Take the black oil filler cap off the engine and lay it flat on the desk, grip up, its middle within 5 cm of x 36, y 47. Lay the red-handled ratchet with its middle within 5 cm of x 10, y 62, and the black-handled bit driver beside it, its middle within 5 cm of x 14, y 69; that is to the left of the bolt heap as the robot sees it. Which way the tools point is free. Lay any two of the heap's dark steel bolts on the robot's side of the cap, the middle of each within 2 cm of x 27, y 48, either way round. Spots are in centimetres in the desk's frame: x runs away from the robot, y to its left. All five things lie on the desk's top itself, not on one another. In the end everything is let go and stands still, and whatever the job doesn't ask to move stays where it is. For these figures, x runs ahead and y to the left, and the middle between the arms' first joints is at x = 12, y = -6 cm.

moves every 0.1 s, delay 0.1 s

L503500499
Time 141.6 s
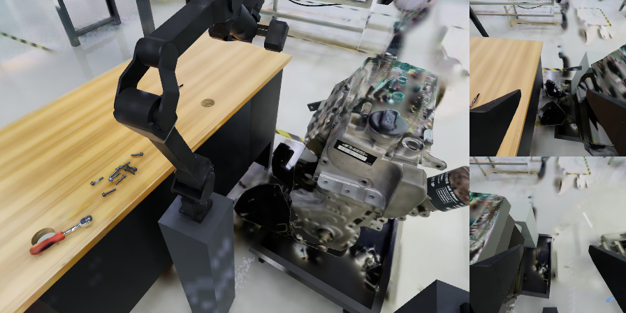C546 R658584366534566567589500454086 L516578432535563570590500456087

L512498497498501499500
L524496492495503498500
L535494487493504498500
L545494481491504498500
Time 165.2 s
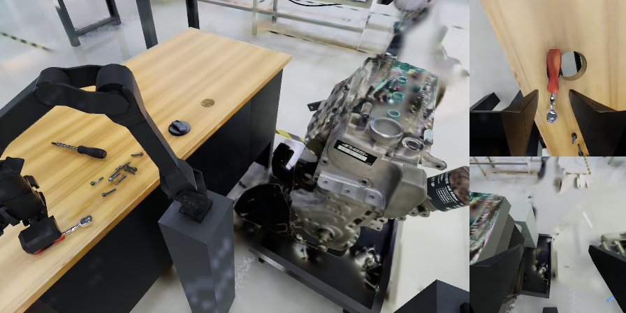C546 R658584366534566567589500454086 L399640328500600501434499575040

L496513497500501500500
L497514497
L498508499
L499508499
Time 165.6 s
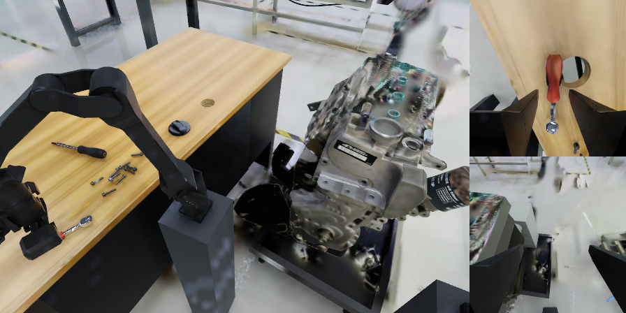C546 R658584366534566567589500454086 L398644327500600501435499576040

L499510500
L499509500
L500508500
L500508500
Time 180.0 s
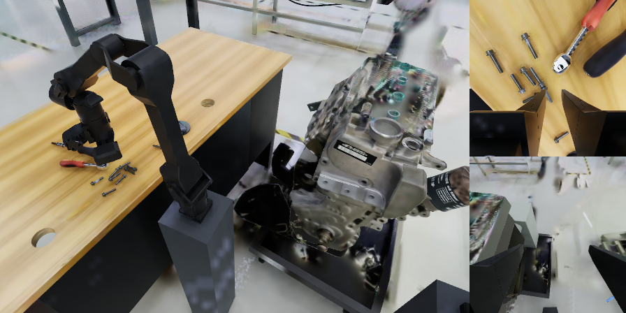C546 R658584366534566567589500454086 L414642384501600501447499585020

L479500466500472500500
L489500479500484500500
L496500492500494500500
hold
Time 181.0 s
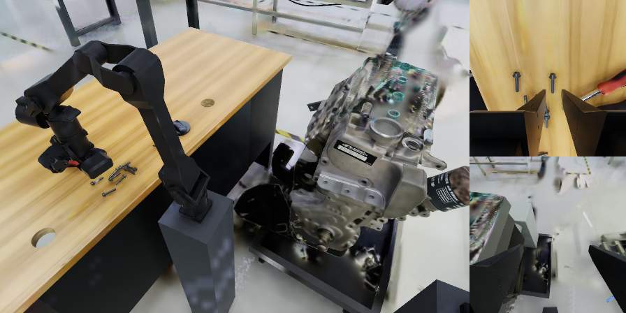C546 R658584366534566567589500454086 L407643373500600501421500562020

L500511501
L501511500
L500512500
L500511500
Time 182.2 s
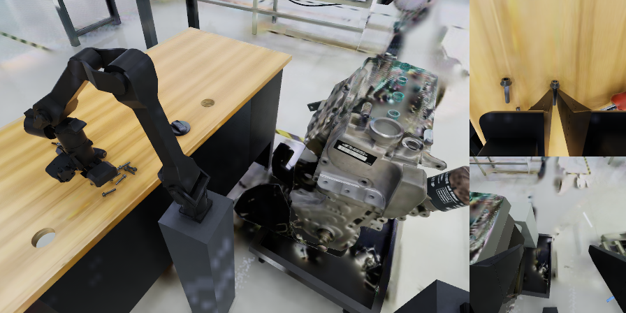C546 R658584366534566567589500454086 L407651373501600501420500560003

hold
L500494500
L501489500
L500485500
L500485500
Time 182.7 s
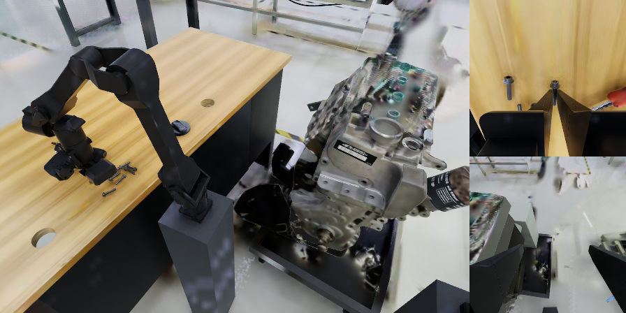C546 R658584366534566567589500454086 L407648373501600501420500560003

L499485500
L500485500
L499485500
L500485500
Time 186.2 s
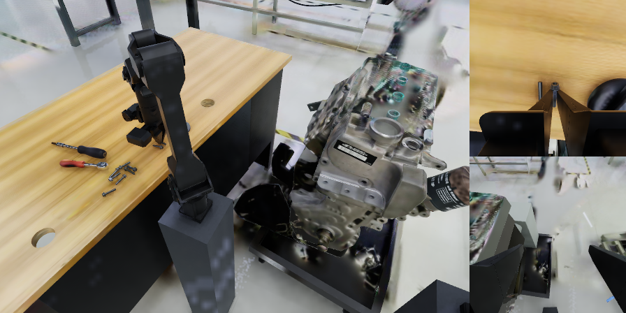C546 R658584366534566567589500454086 L443650411501600500542500591004

L500500500500500500507
L500500499500500500494
L500494499500500500505
L500488500
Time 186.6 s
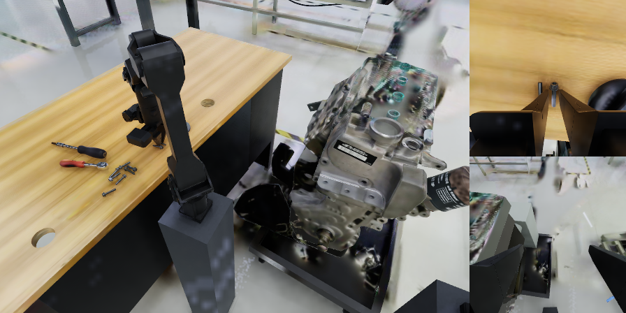C546 R658584366534566567589500454086 L443650411501600500542499591013

L500485500
L500485500
L499485500500500500540
L500485501500500500540
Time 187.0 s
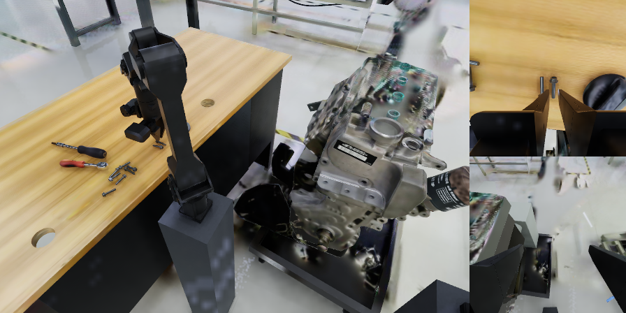C546 R658584366534566567589500454086 L443645411502600500541500591018

L500485500500500500540
L500485500500500500538
L500485500500500500524
L500485500500500500507
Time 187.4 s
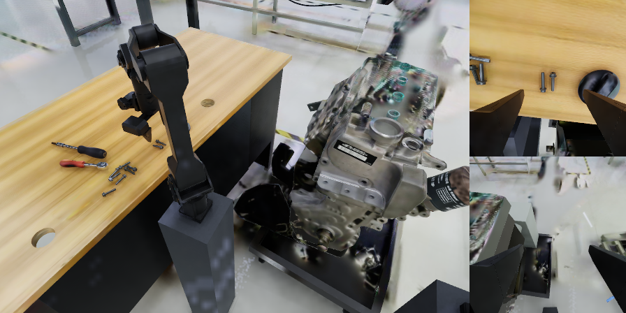C546 R658584366534566567589500454086 L443639411502600499541500591083

L500485501
L499485501
L499490500
L500496500
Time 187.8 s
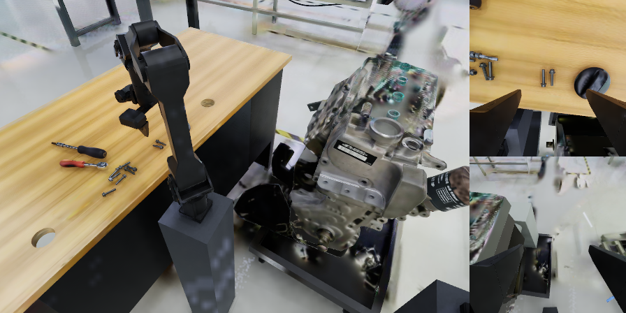C546 R658584366534566567589500454086 L443634411502600499541500591086

hold
hold
hold
hold
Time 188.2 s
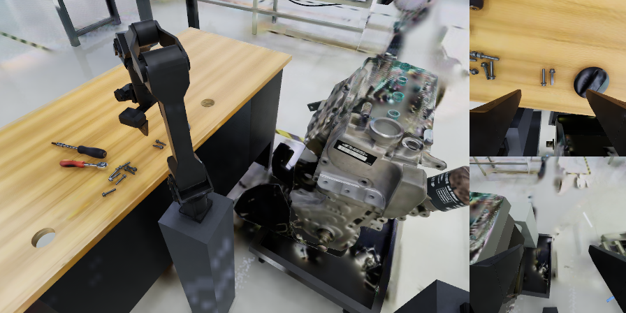C546 R658584366534566567589500454086 L443633411502600499541500591086

hold
hold
hold
hold
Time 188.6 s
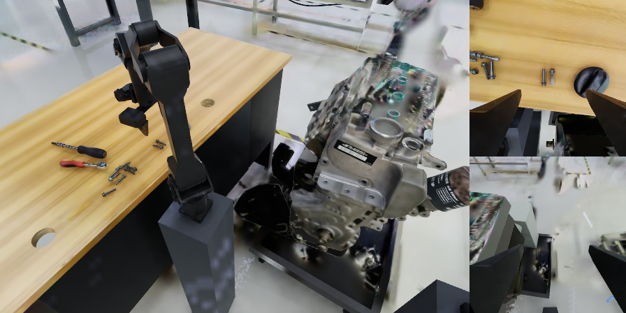C546 R658584366534566567589500454086 L443633411502600499541500591086

hold
hold
hold
hold
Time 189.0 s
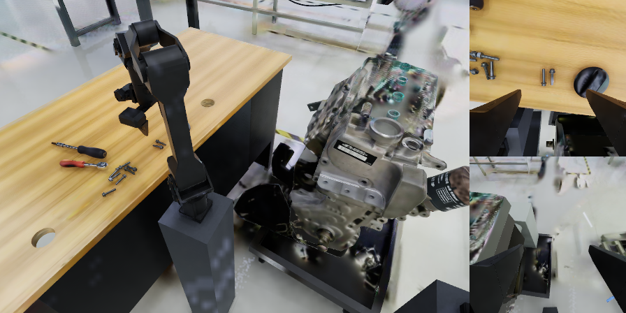C546 R658584366534566567589500454086 L443633411502600499541500591086

done
